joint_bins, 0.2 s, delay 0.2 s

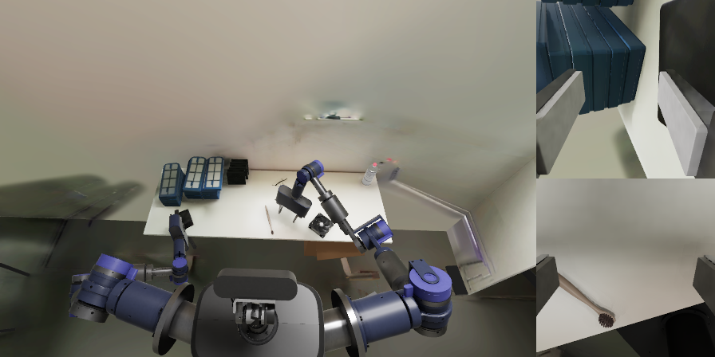R joints 147 -84 -116 -65 40 112 74, 483 -84 61, -7 16 -98, -51 -86 -10, 75. L joints 82 53 -25 -111 43 94 -15, 465 441 60, 87 31 -38, -36 -14 -92, 41. Camera -150 -33 1322, 56 3 -83, 4 -100 -1

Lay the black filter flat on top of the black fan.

136 116 122 143 120 125 92 213 128 128 128 128 128 128 128 114
